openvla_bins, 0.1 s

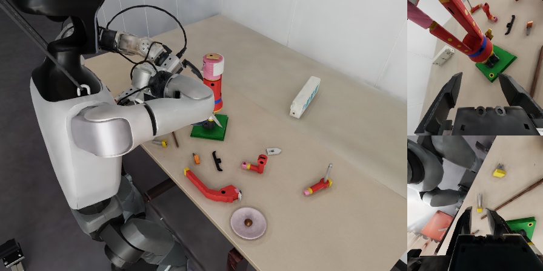R -133 -17 842, -7 72 69, 37 -63 69, 26. L -27 -137 897, 75 64 16, -65 76 3, 66. Camera 624, 0 -73 -69

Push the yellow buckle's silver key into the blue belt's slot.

128 130 131 129 128 129 81 128 128 128 128 128 128 212
